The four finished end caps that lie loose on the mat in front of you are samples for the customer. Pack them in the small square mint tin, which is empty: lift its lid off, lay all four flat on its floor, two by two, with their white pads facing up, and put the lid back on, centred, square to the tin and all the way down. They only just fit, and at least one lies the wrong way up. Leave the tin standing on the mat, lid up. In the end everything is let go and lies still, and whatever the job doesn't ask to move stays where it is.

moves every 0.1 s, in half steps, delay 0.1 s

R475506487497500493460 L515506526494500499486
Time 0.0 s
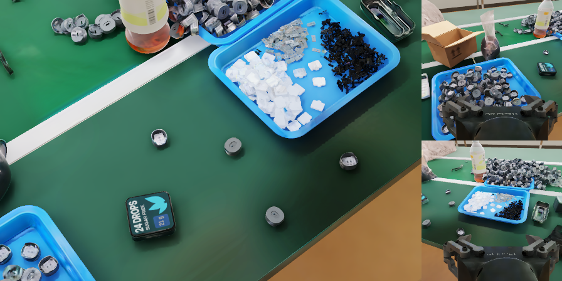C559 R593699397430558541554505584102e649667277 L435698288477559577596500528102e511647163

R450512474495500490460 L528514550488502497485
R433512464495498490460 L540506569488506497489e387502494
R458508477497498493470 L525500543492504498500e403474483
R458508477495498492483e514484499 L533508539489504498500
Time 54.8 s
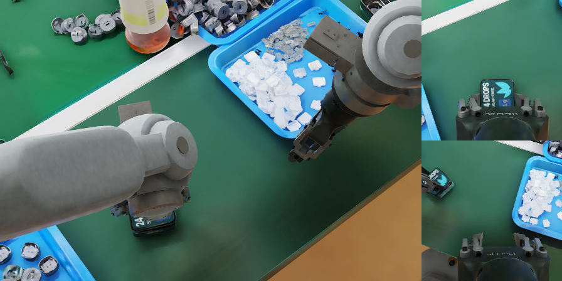C559 R527711377474595517554499584060e627599380 L472730363492595530597501522066e429597291

L498510499
L498508499498500499514
L497504501500500500514
L497500501500500500511
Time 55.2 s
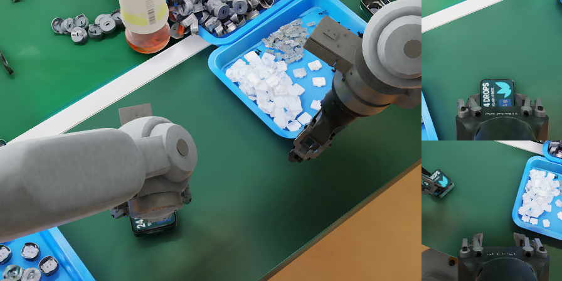C559 R527711377474595517554499584060e627599380 L472731363492595530598501522072e429598292

hold
hold
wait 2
L500484500
L500468500
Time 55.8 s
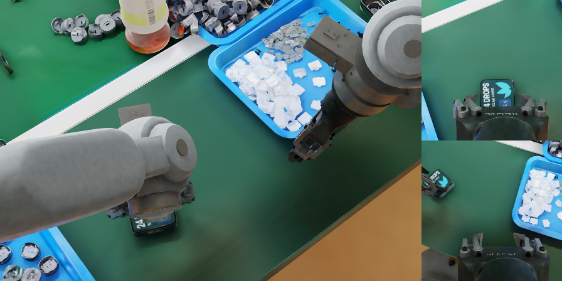C559 R527711377474595517554499584060e627599380 L472731363492595530598501522079e429597291

L505442480e478476463
L510426457e468472445
L520424440
L525428436
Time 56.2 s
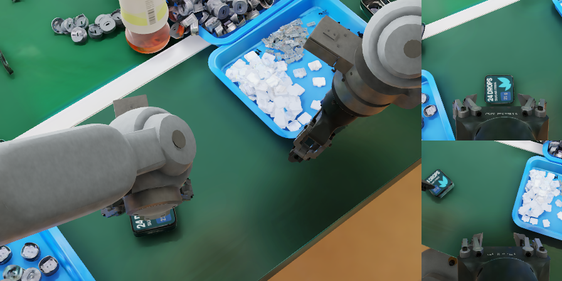C559 R527711377474595517554499584060e627599380 L472719357492595530597501523079e425593284

L518458459
L510486487e490504482
Le494510491
hold
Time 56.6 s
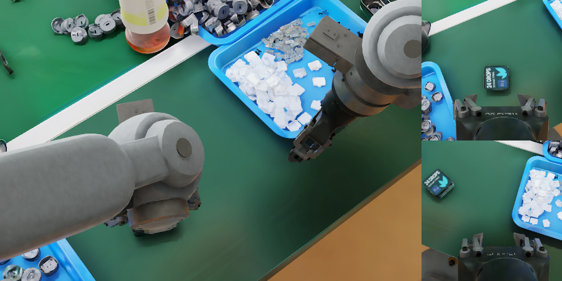C559 R527711377474595517554499584060e627599380 L475712351492595530598501522079e423589278

hold
hold
hold
hold
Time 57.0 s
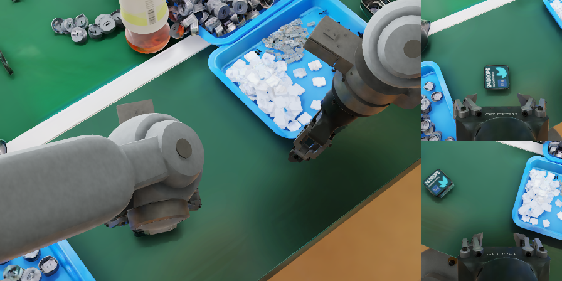C559 R527711377474595517554499584060e627599380 L475712351492595530598501522079e423589278

hold
hold
hold
hold
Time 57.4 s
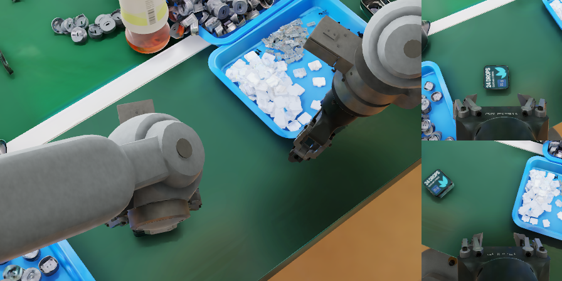C559 R527711377474595517554499584060e627599380 L475712351492595530598501522079e423589278

hold
hold
hold
hold
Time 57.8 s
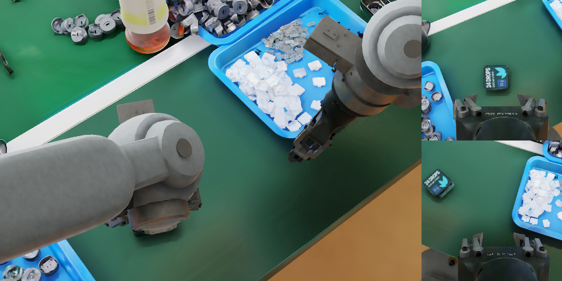C559 R527711377474595517554499584060e627599380 L475712351492595530598501522079e423589278

done
